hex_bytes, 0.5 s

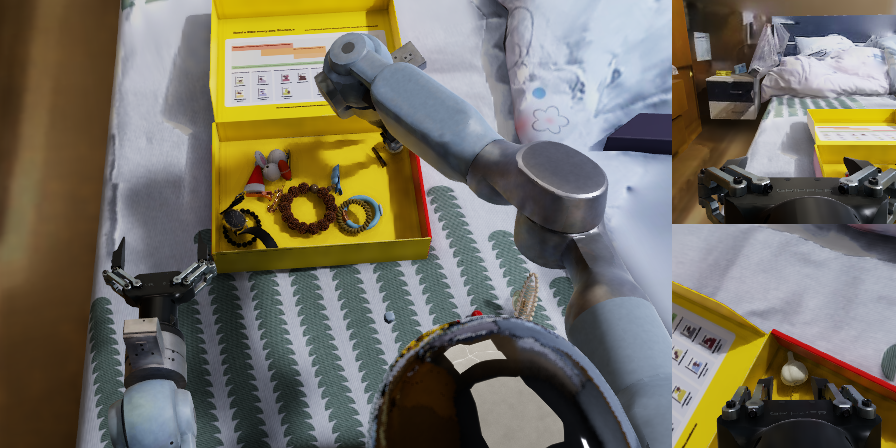R 92 1182 798, 20 94 26, 53 12 -84, 41. L -245 1044 542, -10 24 97, 99 1 10, 103. Camera 1223, 0 88 47, 100 0 0

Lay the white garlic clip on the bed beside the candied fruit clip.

7FA7FE8DD80480F7F3AA9800800800800800800000
